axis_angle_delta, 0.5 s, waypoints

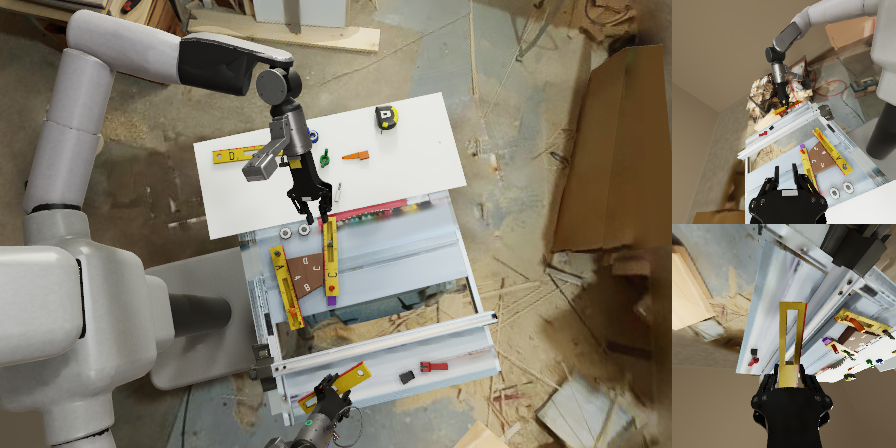R 427 -256 138, 39 29 -87, -39 91 13, 36. L 462 95 299, 5 -82 -57, -86 25 -44, 24. Camera 460 -84 1135, 4 18 -98, 97 -23 0

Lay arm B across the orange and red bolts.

right position: 0.2 7.3 12.2; rotation: 0.48 -0.75 0.46 35.5; gripper: 0.0
left position: 0.1 0.1 0.0; rotation: 0.76 -0.63 0.16 0.1; gripper: 2.5
